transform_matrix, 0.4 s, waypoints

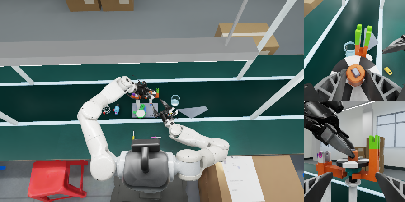R 487 -68 261, 86 49 14, 50 -87 -1, 70. L 559 -21 294, 15 -71 -68, -98 -21 0, 26. Camera -152 -30 1395, 50 0 -86, -2 -100 -1
right matrix: -0.120 0.495 0.860 0.487 -0.075 -0.869 0.489 -0.068 0.990 -0.006 0.141 0.261; gripper: 0.070
left matrix: 0.145 -0.978 0.150 0.559 -0.668 -0.209 -0.715 -0.021 0.730 0.003 -0.683 0.294; gripper: 0.026

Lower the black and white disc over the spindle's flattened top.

right matrix: -0.121 0.496 0.860 0.486 -0.076 -0.868 0.490 -0.068 0.990 -0.006 0.143 0.261
left matrix: 0.135 -0.980 0.147 0.560 -0.665 -0.200 -0.720 -0.021 0.735 0.000 -0.678 0.291; gripper: 0.000
